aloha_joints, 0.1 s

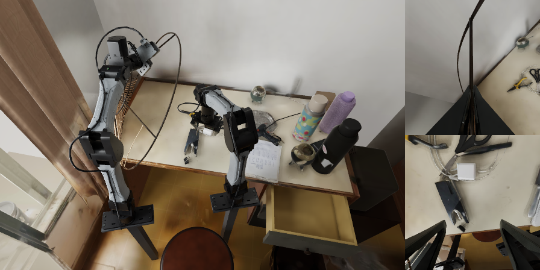R joints 13 96 80 -69 1 45, 310 -159 124, 8 1 -100, -52 -85 -5, 93. L joints -14 103 120 -34 22 45, 484 46 437, 77 -57 -26, -60 -53 -61, 6. Camera -388 -13 969, 62 -11 -78, -17 -98 0
[-0.239, 1.792, 2.101, -0.595, 0.382, 0.790, 0.06, 0.228, 1.669, 1.390, -1.210, 0.009, 0.780, 0.95]

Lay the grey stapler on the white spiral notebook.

[-0.239, 1.792, 2.101, -0.595, 0.382, 0.790, 0.00, 0.317, 1.824, 1.489, -1.236, -0.002, 0.750, 0.96]
